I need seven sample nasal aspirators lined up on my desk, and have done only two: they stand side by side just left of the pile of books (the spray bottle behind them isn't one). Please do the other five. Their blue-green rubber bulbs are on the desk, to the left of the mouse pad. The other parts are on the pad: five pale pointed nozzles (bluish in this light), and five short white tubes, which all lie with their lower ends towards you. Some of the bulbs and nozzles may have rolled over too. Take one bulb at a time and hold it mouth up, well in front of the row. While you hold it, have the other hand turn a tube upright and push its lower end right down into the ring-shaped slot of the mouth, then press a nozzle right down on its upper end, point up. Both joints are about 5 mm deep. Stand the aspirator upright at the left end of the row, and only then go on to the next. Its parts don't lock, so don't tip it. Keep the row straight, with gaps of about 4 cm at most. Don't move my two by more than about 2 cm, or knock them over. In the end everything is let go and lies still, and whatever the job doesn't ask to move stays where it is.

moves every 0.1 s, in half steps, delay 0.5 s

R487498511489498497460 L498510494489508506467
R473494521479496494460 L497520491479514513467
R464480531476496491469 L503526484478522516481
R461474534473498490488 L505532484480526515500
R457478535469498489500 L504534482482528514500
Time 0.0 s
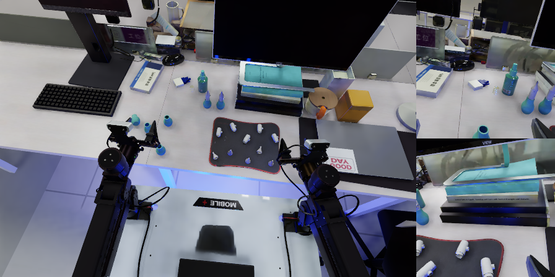C560 R574672342486510598598517512088 L444657356522496597596484478088

R459486535465498489500 L506532479482532516500
R459494535463496489500 L505532477484532516500
R458498533463496489500 L505532477488532515500
R456502531462496487500 L506528479492528513500
R457504529462496487500 L506524479494526513500
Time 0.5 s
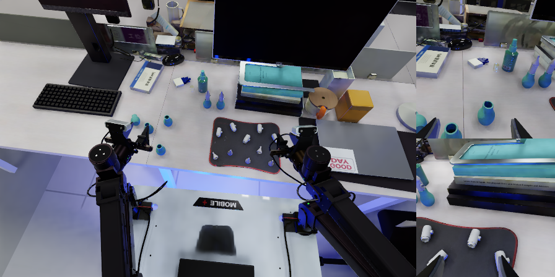C560 R565670348482533593598513515043 L441663354530513594595488471056

R459510528460496488500 L504520482496524512500
R456514527460496488500 L504520482496524512500
R454520526460494488500 L504518482497524511500
R456522525460492488500 L505518484499522509500
R458526525458494488500 L505518484499522509500
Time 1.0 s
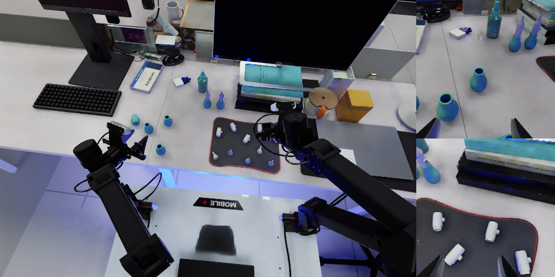C560 R554669357482562576598508516043 L441671350546529584589492454056

R455528523458494488500 L503516482499522509500
R456530521460494488500 L500520481497524509500
R463528514463494489500 L500524481497522511500
R477520506474496492500 L503516484499518509500
R482514504479496492500 L501514485499518509500
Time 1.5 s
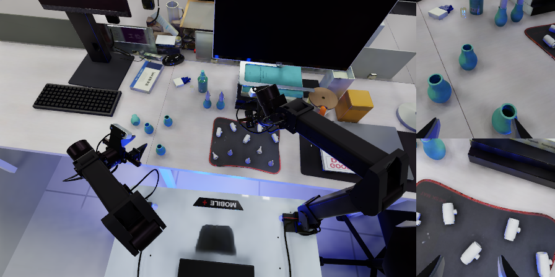C560 R542672365487585552598503519043 L440677346555539574581495442056

R481510506479496494500 L501518485498518507500
R483512506482496496500 L501518485497516505500
R489510499484496495500 L502512487497514505500
R493504498488496496500 L503506489499510503500
R493500498491498497500 L503506491498508501500
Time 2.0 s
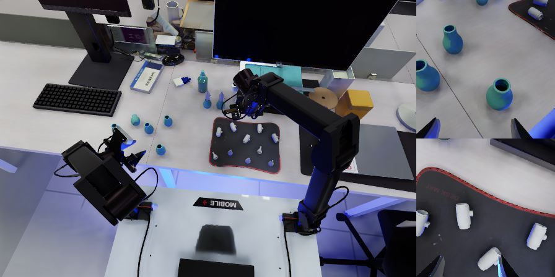C560 R533679372493596527597501523043 L439682343562546563571500430056

R493500498491498497500 L503508491496508501500
R493502498491498497500 L503508489496510501500
R494502496491498497500 L503506491498510501500
R496500495493498498500 L504504492497506499500
R498498494495498497500 L504502494497504497500
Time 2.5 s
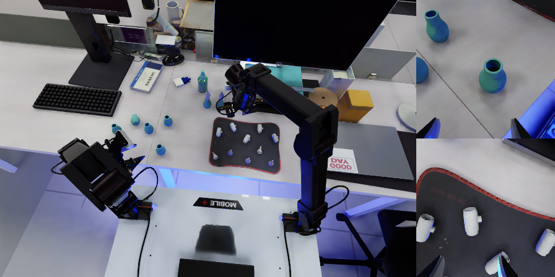C560 R529681375496599516597500524043 L438687341566551555563502422056

R501498496 L505498496
R502498493 L505496496
R502496493 L505494496
R502496493 L507494496
R502496493 L508494497
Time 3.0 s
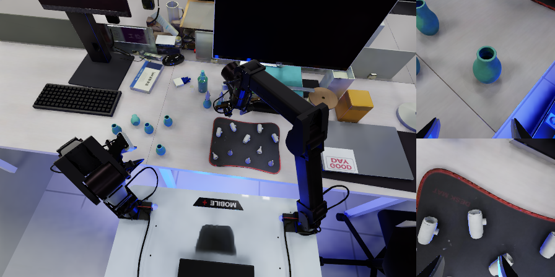C560 R527683376497599511597500525043 L438689339567555550558503418056

R502496493 L508494497
R503496495 L508494497
R503496495 L508494497
R503496495 L508496497
R501496497 L508496497
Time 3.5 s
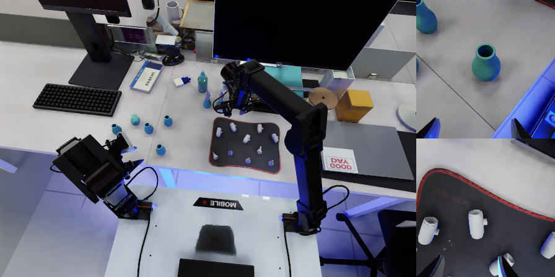C560 R527683376498599510597500525043 L437689339568555549557503418056

R501496497 L506496498
R501496497 L508494497
R501496497 L508494497
R501496497 L508494497
R501496497 L508494497
R501496497 L508494497
L506496498
L504496499
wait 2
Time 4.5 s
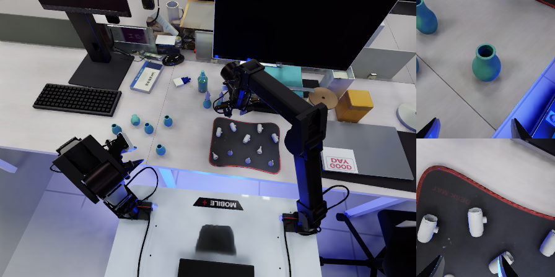C560 R527683375498600509597500525043 L437689339567555549557504418056

hold
hold
R500510500 L516510511506500494500
R500520500500498500500 L534524520509500489500
R499528503 L536528526511498488500
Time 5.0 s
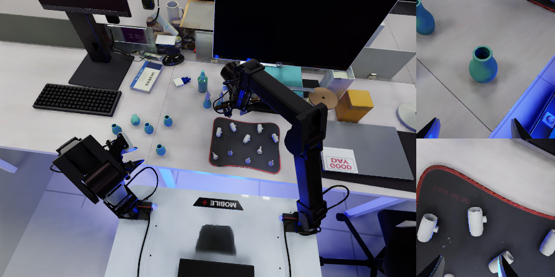C560 R527682375498600509597499526043 L438689338568555548557502418056

R499526503 L528524529511496488500
R499526504501498502500 L524518528511496488500
R497524505 L521516525511498488500
R500526506503496503500 L518512522511498488500
R500528506 L517510520511498488500
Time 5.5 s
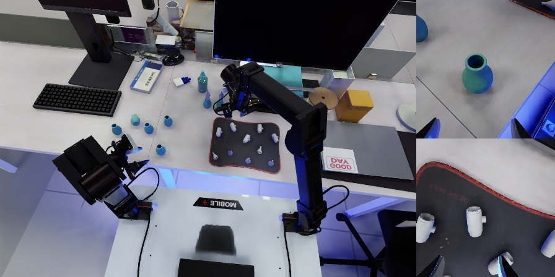C560 R528685374499600508597499526043 L443692340572550549556501417056

R498526507 L514508518511498488500
R498526507503498501500 L511506520511500490500
R500528506 L510504518510500492500
R500528506500496500500 L512502517509500495500
R500522506 L506498513506500498500
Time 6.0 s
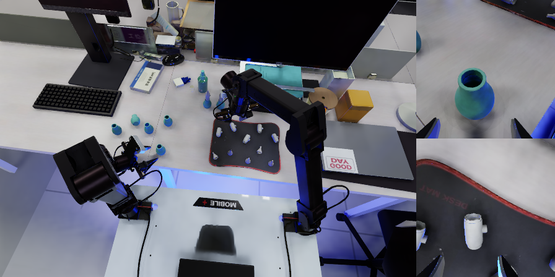C560 R528692374498600508596500528043 L449697344575539553557501418056

R499522504 L504498513
R499524504 L508502510
R501526504 L508504510
R501520504 L503502509
R501518504 L501502510
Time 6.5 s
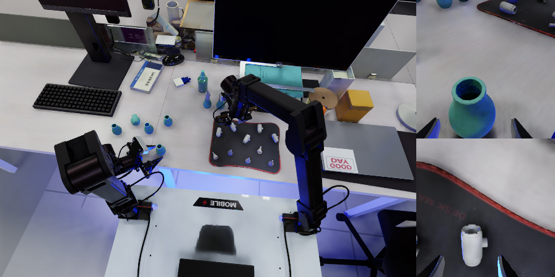C560 R528697374497600509595500531043 L452699346577532555558501418056

R499520504 L503504509
R501518504 L501504510
R501516504 L499504511
R501514504 L499504509
R501514502 L498502507
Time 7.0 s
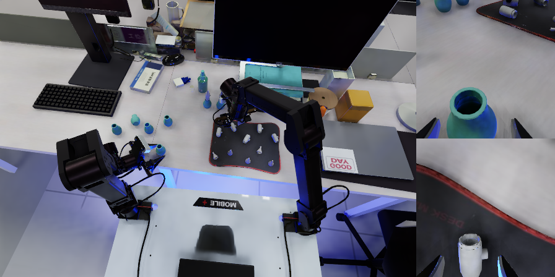C560 R527700375497600509595500531043 L454699348578530555557500418056

R501512502 L498502507
R501510502 L497502505
R501508502 L497502505
R501508502 L497502505
R501508502 L497502505
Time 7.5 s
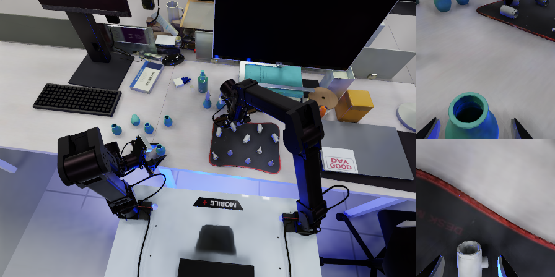C560 R527702375497600509595500531043 L455700349578530554557500418056

R501508502 L497500503
R501508502 L497500503
R501506502 L497502503
L497502505
L497502505
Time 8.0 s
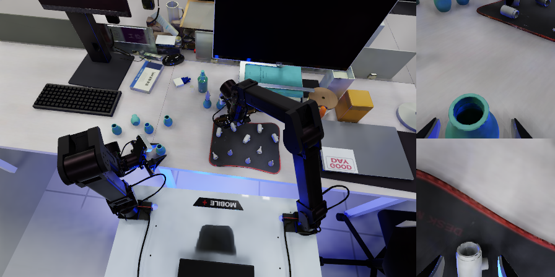C560 R527702375497600509595500531043 L456700349578530555557500418056

L497502505
L497502503
L495502504
L495502504
L497502505
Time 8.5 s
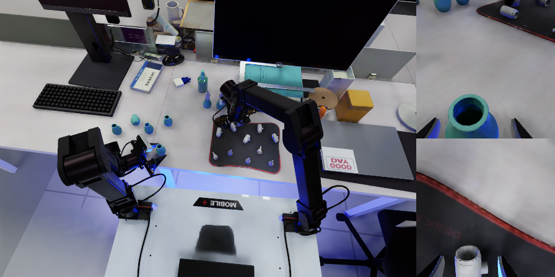C560 R527703375497600509595500531043 L456700349578530555557500418056

L497500505
L497500505
L497500505
R500500500500500500460 L497502505503498503460
R500500500500500500460 L497502505503498503460
